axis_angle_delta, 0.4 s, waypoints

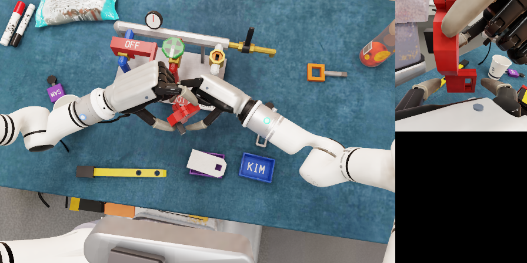R 295 13 170, -60 76 -26, 75 65 16, 59, tips -3 59 127, -3 137 134, -9 86 77, -27 85 72, -46 91 69. L 275 5 229, -30 -86 -42, 56 -51 65, 65, tips -2 55 136, -1 139 144, 10 86 85, 28 87 81, 46 93 78. Camera 127 -52 755, 22 4 -97, 15 -99 -1

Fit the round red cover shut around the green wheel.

right position: -0.1 0.2 -0.1; rotation: -0.76 0.51 -0.39 0.2; gripper: 2.2; thumb: 0.0 0.7 -0.1; index: 0.0 -0.8 -0.1
left position: 0.0 0.0 0.0; rotation: -0.73 -0.69 -0.01 0.1; gripper: 2.0; thumb: 0.0 0.0 0.0; index: 0.0 0.0 0.0
